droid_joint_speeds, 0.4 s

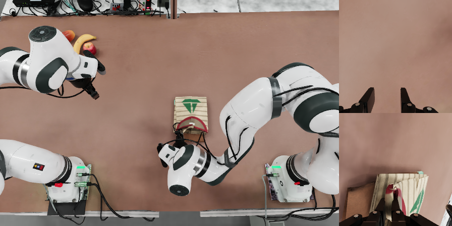R joints 42 38 50 -124 -84 100 44, 171 -17 69, 77 -4 -64, 63 23 74, 12. L joints -17 -39 -13 -156 -9 117 25, 295 361 259, 0 0 -100, -73 -68 0, 39. Camera -94 19 1036, 36 2 -93, 0 -100 -2

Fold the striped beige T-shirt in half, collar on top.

[-0.01, 0.00, 0.01, -0.01, -0.01, 0.01, 0.01, 1.00, 0.00, 0.00, 0.00, 0.00, 0.00, 0.00, 0.00, 0.56]
